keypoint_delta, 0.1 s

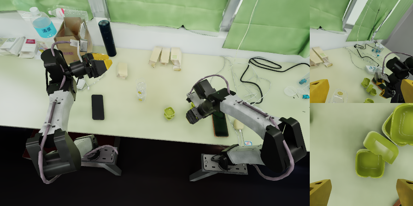R 226 783 360, -10 98 17, 84 -1 54, 73. L -176 518 471, 90 0 43, 37 -52 -77, 79. Camera 852, 2 88 48, 100 -2 0

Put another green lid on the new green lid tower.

R502502502511503513509497499 L500500500498502503502497497
